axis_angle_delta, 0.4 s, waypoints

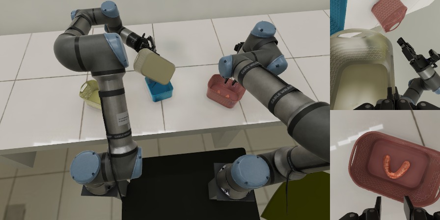R 441 -300 175, 2 12 -99, -24 -96 -12, 35. L 563 64 231, -54 -83 -10, 63 -48 60, 3. Camera -160 -6 940, 49 3 -87, 3 -100 -1

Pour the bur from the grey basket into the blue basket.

right position: 0.0 0.0 0.0; gripper: 3.5
left position: 5.0 -7.0 2.7; rotation: 0.34 -0.81 -0.48 38.3; gripper: 0.1
